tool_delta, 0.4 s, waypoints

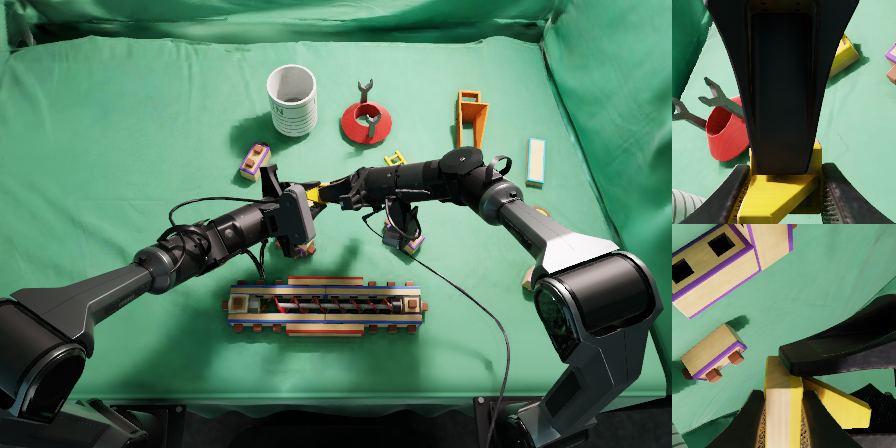R 1 719 354, -85 51 15, -47 -61 -63, 15. L -25 723 348, 70 43 57, 24 61 -75, 31. Camera 851, 1 92 38, 100 -1 0

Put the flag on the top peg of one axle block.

R500500500500500500540 L500500500500500500469
